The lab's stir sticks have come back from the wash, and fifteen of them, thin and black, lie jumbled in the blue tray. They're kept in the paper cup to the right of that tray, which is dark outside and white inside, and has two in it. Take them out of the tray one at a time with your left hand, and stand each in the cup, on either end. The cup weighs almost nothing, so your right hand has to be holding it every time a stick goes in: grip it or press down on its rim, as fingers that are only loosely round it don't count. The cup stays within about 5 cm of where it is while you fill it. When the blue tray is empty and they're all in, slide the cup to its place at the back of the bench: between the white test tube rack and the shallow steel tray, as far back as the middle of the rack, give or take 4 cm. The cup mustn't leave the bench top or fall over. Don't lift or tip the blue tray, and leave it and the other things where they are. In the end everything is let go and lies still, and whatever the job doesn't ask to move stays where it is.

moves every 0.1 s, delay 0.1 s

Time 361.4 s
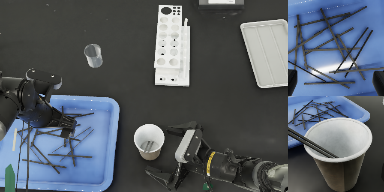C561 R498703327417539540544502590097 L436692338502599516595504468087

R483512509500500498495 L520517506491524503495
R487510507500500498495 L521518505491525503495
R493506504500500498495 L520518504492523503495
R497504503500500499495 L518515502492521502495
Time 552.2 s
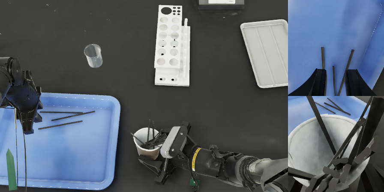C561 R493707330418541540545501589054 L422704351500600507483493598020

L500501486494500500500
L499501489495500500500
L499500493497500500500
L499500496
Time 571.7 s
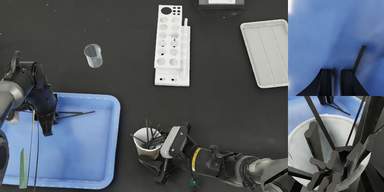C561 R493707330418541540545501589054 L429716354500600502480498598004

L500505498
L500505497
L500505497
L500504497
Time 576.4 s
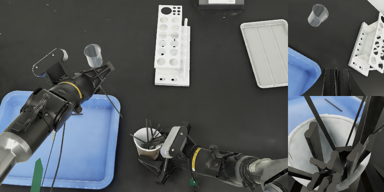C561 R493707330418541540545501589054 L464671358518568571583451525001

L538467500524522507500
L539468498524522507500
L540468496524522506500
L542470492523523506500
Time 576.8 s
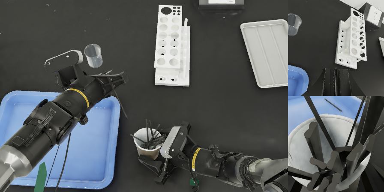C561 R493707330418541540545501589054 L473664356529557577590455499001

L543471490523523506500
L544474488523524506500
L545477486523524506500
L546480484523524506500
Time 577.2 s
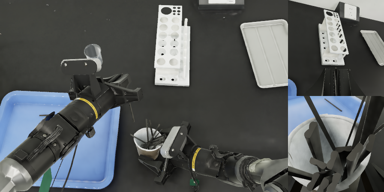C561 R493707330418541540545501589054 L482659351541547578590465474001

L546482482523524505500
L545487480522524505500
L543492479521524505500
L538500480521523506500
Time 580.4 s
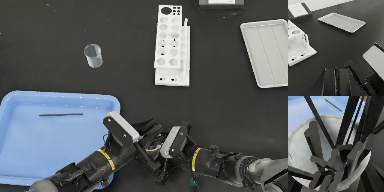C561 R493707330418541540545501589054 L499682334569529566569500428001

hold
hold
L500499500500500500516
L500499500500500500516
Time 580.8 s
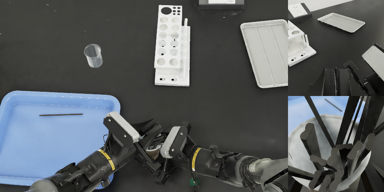C561 R493707330418541540545501589054 L499682333569529566569500427006

L500499500500500500510
hold
hold
hold
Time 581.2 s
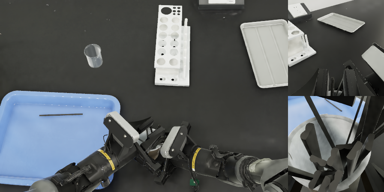C561 R493707330418541540545501589054 L499682333569529566569500427016

L496496498498498499500
L492493497496496498500
L483490497492493496500
L474491498489489495500
L466495500485485495500
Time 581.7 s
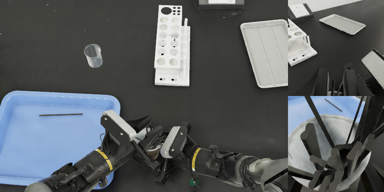C561 R493707330418541540545501589054 L497679333568530567571496430016

L461500503483483495500
L460504506481481495500
L461507507481481495500
L463508508481481495500
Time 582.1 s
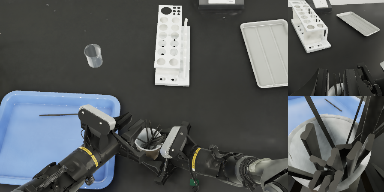C561 R493707330418541540545501589054 L484677335555539573583479449016

L464506510482481494500
L466505511483481494500
L466506510483481493500
L467507509483481494500
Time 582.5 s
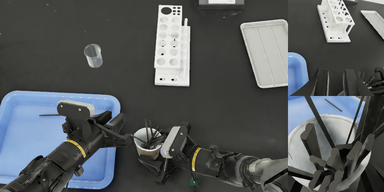C561 R493707330418541540545501589054 L473678339542550576590467472016

L468508509482481494500
L469509508483481494500
L470510507484481494500
L470512506483481494500
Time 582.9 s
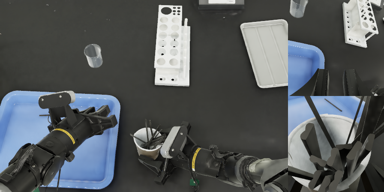C561 R493707330418541540545501589054 L464678342531559575590456498016

L470514507483481496500
L470517506482482496500
L470519505482481496500
L470520504482482496500
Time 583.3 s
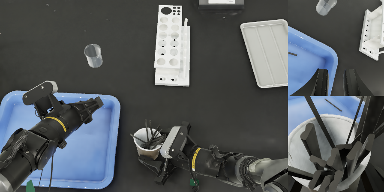C561 R493707330418541540545501589054 L455680346520568571584452523016

L471520504481481495500
L471520503481481495500
L472520502481481495500
L472520500481481495500
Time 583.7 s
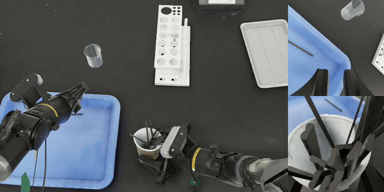C561 R493707330418541540545501589054 L448683349512576564575451545016

L472521499480481495500
L473521498480480495500
L473521498480480495500
L474522496480480495500
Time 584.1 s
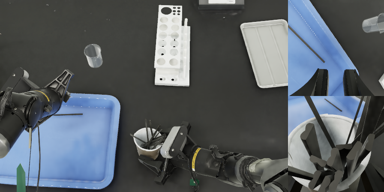C561 R493707330418541540545501589054 L439687353504586551557456569016

L474522495480480494500
L474522494480480494500
L475521493480480494500
L476522492479481495500
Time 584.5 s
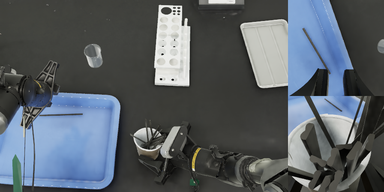C561 R493707330418541540545501589054 L432691357500591541540463584016

L477522490479480494500
L479522488479482495500
L482520486480484495500
L486517485482487496500
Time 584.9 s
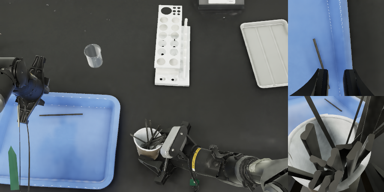C561 R493707330418541540545501589054 L425696360498596527520474594016

L492511483485491497500
L495510481486493498500
L497509480486494498500
L496510480486494497500
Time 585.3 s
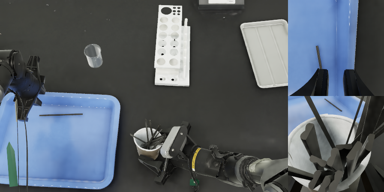C561 R493707330418541540545501589054 L422700361499598519509481598016

L496511480485493497500
L497510479485493497500
L497509479485494498500
L499506478487496498500
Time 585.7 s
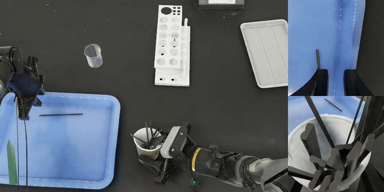C561 R493707330418541540545501589054 L421703362500599514502486599016

L500503478489498499500
L500501477490498499500
L501500478490499499500
L500500478490499499500
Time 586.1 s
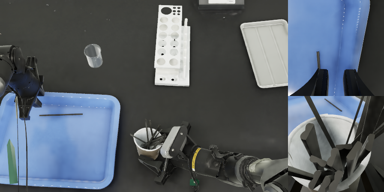C561 R493707330418541540545501589054 L420704362500599512500488599016

L500500478490499499500
L500499480491499499500
L501499484493500499500
L501499489496500499500
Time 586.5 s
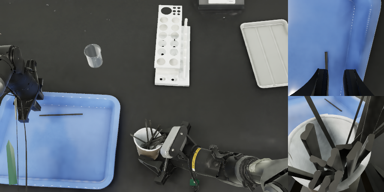C561 R493707330418541540545501589054 L420704359500600507500493600016

L501499493
L501499496
L500500496
L500501497
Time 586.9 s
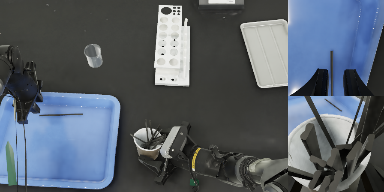C561 R493707330418541540545501589054 L420704357501600505499495600016

hold
hold
hold
hold
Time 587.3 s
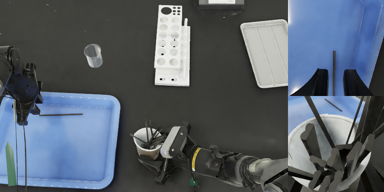C561 R493707330418541540545501589054 L420704356501600504499496600016

hold
L500515500498500500500
L499530499496500500500
L499530499496500500500
L499531500497500500500
L499528501
L499523501
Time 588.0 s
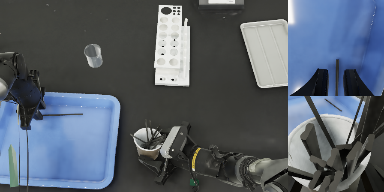C561 R493707330418541540545501589054 L420712356501600501499500600016

L499519501
L500512501
L500509501
L500506501499501500495
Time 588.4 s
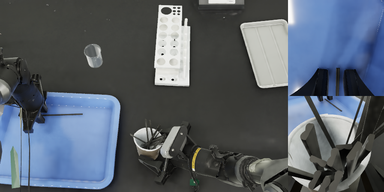C561 R493707330418541540545501589054 L420716356501600500499500600016

L500506501499501500495
L500506501500501500495
L500506501500500500495
L500506501500500500495
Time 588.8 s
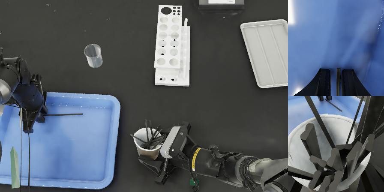C561 R493707330418541540545501589054 L420716355501600500499500600009

L500506501499500500495
L500505501
L500505501
L500505500
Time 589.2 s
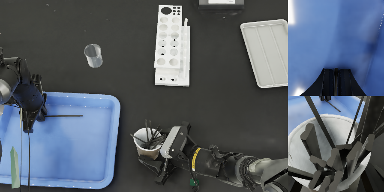C561 R493707330418541540545501589054 L420716355501600500499500600003

L500505500
L500499500500500500509
L500494500
L500486500
L500478500
L500468501502500501500
L500459500
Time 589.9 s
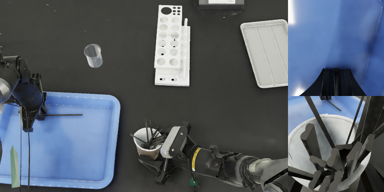C561 R493707330418541540545501589054 L420715356501600499499501600003

L500464500
L499473499
L499481499
L499484499
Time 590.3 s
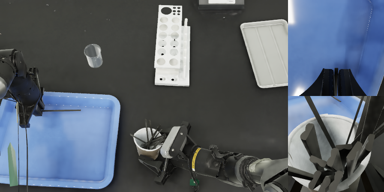C561 R493707330418541540545501589054 L420709356501600500499500600003

L499484499
L499484499
L498487500
L499492500
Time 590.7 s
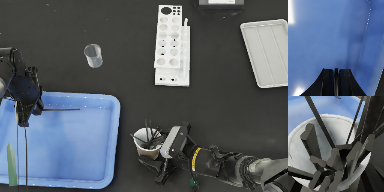C561 R493707330418541540545501589054 L420706356501600501499499600003

L499497500
hold
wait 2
L506494504505506502500
L512489507510512503500
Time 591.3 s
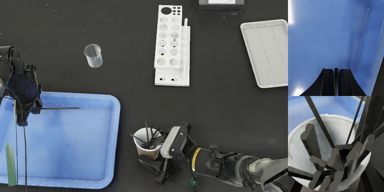C561 R493707330418541540545501589054 L420705356500600502499498600003

L518485509513518505500
L521485511514521506500
L522485511514522506500
L522484511515522507500
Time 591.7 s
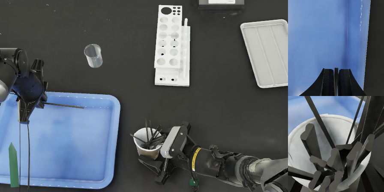C561 R493707330418541540545501589054 L426699358497599516518485597003

L523484511515521507500
L524483512516521507500
L526482512516522507500
L526481512517522507500
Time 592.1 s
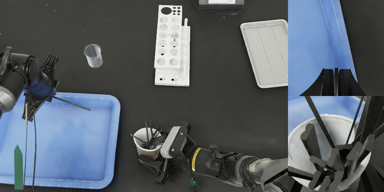C561 R493707330418541540545501589054 L433692360496595531539473588003

L527480512517522507500
L528479512518522507500
L530479512518522507500
L531478512518522507500
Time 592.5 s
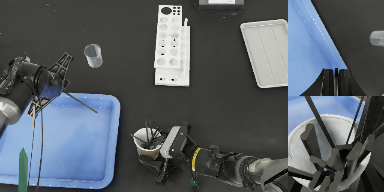C561 R493707330418541540545501589054 L440687360499590544556464575003

L532477511518522507500
L533476510519523507500
L534475509520523507500
L535474508520523506500
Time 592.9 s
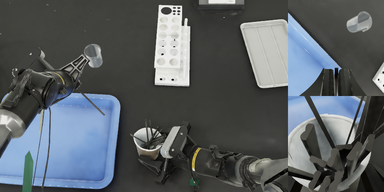C561 R493707330418541540545501589054 L449680360504582556573459555003

L536473507521522506500
L537472506521522506500
L538471504522522506500
L538471503522522506500
